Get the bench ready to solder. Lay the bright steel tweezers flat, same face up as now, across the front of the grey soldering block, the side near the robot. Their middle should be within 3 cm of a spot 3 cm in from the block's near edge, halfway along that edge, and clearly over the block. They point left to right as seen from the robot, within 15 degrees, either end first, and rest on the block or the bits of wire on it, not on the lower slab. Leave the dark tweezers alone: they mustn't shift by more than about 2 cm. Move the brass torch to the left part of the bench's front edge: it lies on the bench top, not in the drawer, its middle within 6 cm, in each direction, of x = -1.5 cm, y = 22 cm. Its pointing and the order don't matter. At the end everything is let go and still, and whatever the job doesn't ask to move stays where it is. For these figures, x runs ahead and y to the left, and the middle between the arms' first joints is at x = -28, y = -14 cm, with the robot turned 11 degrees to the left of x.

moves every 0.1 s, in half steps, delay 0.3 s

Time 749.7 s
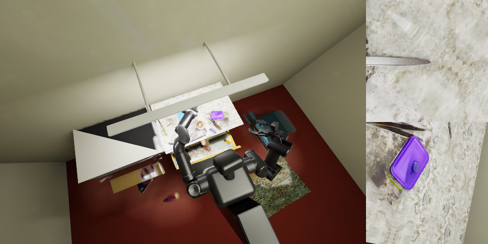C573 R648754326446559560574499568103e668763227 L527803369519594529584500446032e494708281

L501506498
L500504500
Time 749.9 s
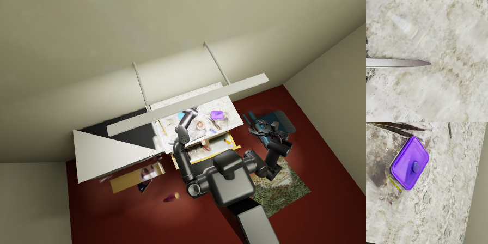C573 R648754326446559560574499568103e668763227 L527803369518594529584501446032e494709281

L500504500
hold
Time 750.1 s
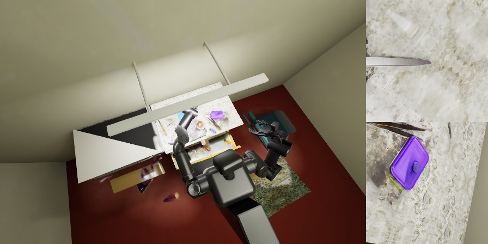C573 R648754326446559560574499568103e668763227 L527803369519594529584500446032e493710281

L502504501
L501504503
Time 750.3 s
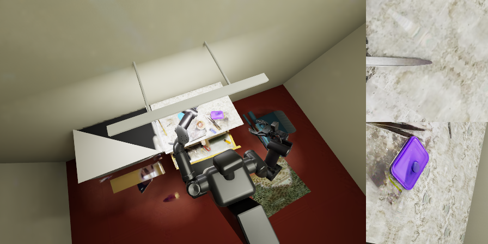C573 R648754326446559560574499568103e668763227 L527804369519594529584500446032e493710281

L499504502
L500504500
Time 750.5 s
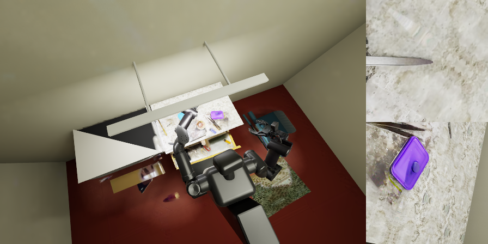C573 R648754326446559560574499568103e668763227 L527804369519594529584500446032e493711281

L500504500e500516500
L500506500e500516500
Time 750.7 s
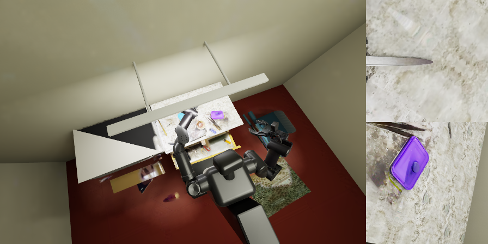C573 R648754326446559560574499568103e668763227 L527805369519594529584500446032e494711281

L505508498
L500500500
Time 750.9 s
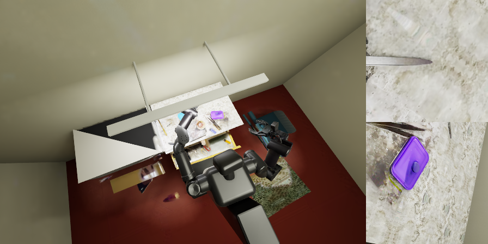C573 R648754326446559560574499568103e668763227 L527805369518594529584500446032e494711280

hold
hold
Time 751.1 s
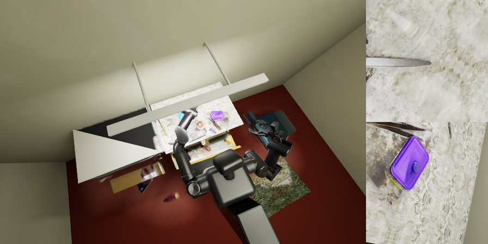C573 R648754326446559560574499568103e668763227 L527805369519594530584500446032e493713280

hold
L500498500500500500468
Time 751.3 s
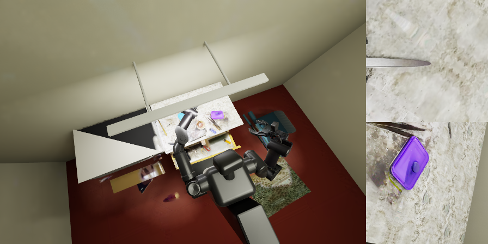C573 R648754326446559560574499568103e668763227 L527805369519594529584500446032e494713280

L500496500500500500468
L501498498500500500477
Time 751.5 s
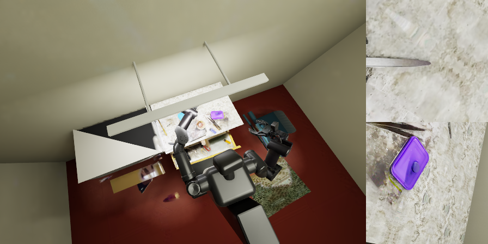C573 R648754326446559560574499568103e668763227 L527805369519594529584500446032e494713280

L501500498500500500490
L501492498500500500490
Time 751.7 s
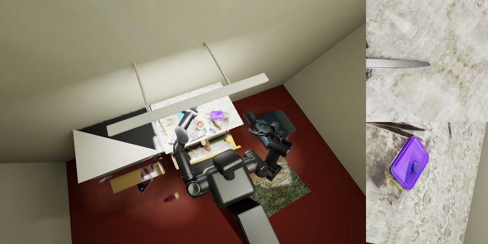C573 R648754326446559560574499568103e668763227 L527805370519594530584500446023e494713280

L501486498500500500490
L501476498
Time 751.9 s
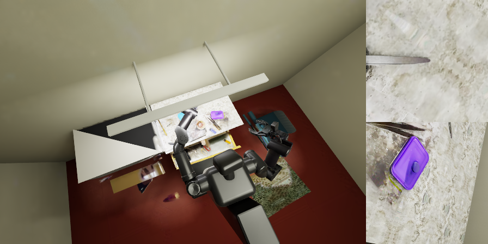C573 R648754326446559560574499568103e668763227 L527804370519594530584500446011e494712280

L500466500
L504450480503510499490
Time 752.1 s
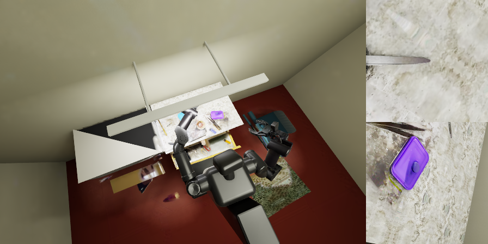C573 R648754326446559560574499568103e668763227 L527804369519594529584500446011e493712280

L506438457503520499490
L505432439503522499490
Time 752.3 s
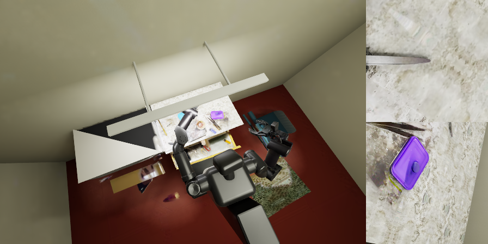C573 R648754326446559560574499568103e668763227 L527803368518594529584500446011e492711280

L503430432503522499490
L501454460502514501490
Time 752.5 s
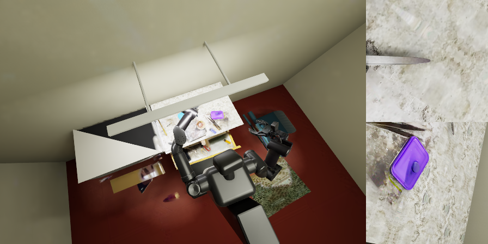C573 R648754326446559560574499568103e668763227 L528800366519594528582500443011e490709279

L499476493
L500492504e496508499
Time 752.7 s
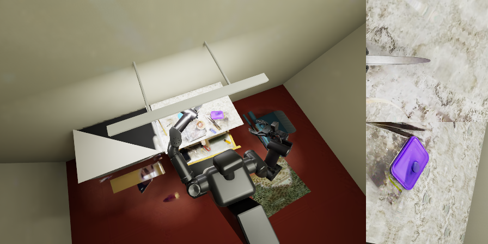C573 R648754326446559560574499568103e668763227 L529793358522594526576500435011e481704276

L501494503e496508499
L506498502
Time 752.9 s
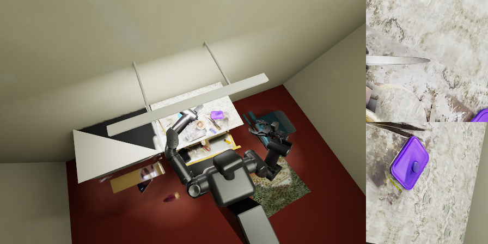C573 R648754326446559560574499568103e668763227 L529789354523594525574500432011e478702274

hold
L499496504
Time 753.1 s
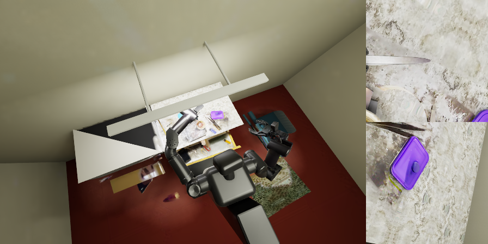C573 R648754326446559560574499568103e668763227 L529789354522594526573501432011e478702274

L499496502
L499496502
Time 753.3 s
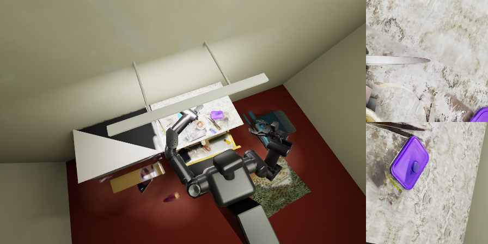C573 R648754326446559560574499568103e668763227 L529789354523594525574500432011e478702274

hold
hold
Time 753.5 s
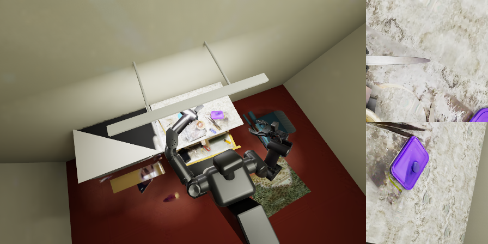C573 R648754326446559560574499568103e668763227 L529789354523594526574500432011e478702274

hold
L501498496500502500490e496498499
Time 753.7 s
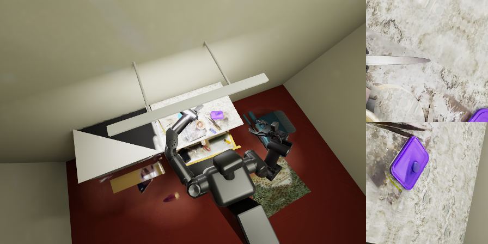C573 R648754326446559560574499568103e668763227 L529788355523594526574500432011e478702274

L503494486502508501490e488490493
L507488471506518502490e476478484
L508486454507526505490e468466477
L509486435505530504490e464458471
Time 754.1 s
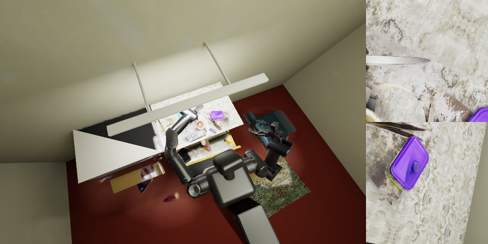C573 R648754326446559560574499568103e668763227 L529788354524594526573501431011e477702273

L510490416503532503490e461454463
L508494400499534504490e461456458
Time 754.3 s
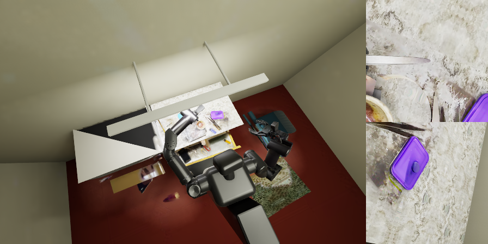C573 R648754326446559560574499568103e668763227 L531787350525593526567503426011e474700272

L508498387497534503490e461458457
L509498385496530499490e464462455
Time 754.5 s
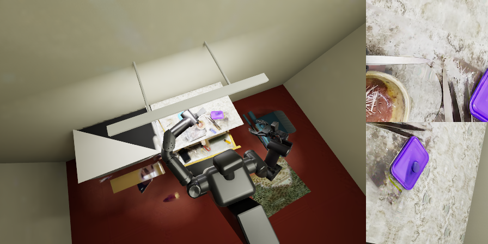C573 R648754326446559560574499568103e668763227 L532786343527593524558504419011e471696269

L506500393494526498490e469468460
L504500415494520498490e478476468
